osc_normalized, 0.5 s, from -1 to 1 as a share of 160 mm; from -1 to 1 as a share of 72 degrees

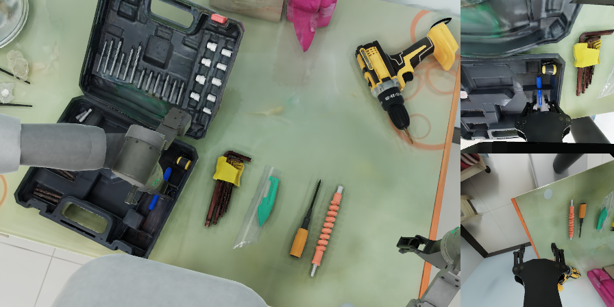R 278 -321 149, 0 0 -100, 27 96 0, 71. L 292 169 32, 0 0 -100, -15 -99 0, 19. Camera 112 -27 1075, 27 7 -96, 26 -96 0

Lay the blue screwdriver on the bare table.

[0.000, 0.000, 0.000, 0.000, 0.000, 0.000, -1.00, -0.004, 0.002, -0.034, 0.003, 0.004, 0.000, 1.00]
